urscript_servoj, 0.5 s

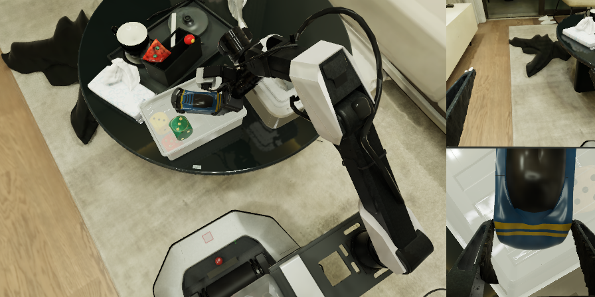R joints 8 145 -113 37 21 -47, 506 -204 96, 26 41 -87, 85 -52 1, 63. L joints 2 1 0 -1 -1 0, 123 328 265, 100 1 -2, 1 -100 -3, 101. Camera 162 -23 742, 32 -18 -93, -49 -87 0
servoj([0.1335, 2.5326, -1.9663, 0.6423, 0.3751, -0.8247]) # right
rq_move(97) # right
servoj([0.0291, 0.0155, 0.0047, -0.0211, -0.0108, 0.0078]) # left
rq_move(0) # left

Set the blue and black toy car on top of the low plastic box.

servoj([0.1394, 2.5428, -1.9483, 0.6282, 0.3817, -0.8243]) # right
rq_move(200) # right
